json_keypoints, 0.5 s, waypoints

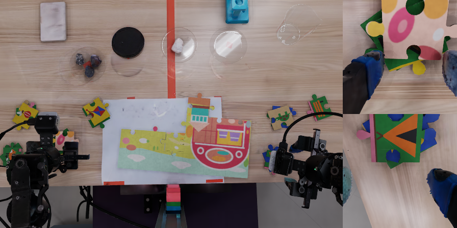R 126 -273 40, 5 19 -98, 98 -20 1, 59. L 175 264 19, 21 -1 -98, -3 -100 0, 44. Camera 160 3 848, 11 0 -99, -2 -100 0
{"right": {"points": [120.2, -295.7, 157.7, 88.0, -264.6, 39.7, 164.9, -280.6, 40.6]}, "left": {"points": [150.0, 265.6, 136.3, 173.9, 232.3, 19.1, 175.7, 296.4, 18.8]}}

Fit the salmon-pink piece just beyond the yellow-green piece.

{"right": {"points": [120.3, -296.9, 157.5, 87.9, -265.1, 39.7, 164.7, -280.8, 40.4]}, "left": {"points": [148.4, 269.1, 135.9, 170.4, 227.7, 18.5, 176.6, 306.8, 18.6]}}
